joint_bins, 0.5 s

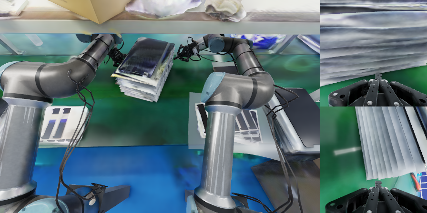R joints 82 -18 28 -85 -36 4, 885 -78 46, -4 82 -57, 35 55 76, 0. L joints 89 -22 33 -72 -131 -51, 772 247 31, -37 -64 -67, -87 49 1, 0. Camera 130 -8 654, 49 2 -87, 6 -100 1

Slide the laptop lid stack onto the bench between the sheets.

134 134 125 116 129 169 0 126 124 138 117 128 123 0
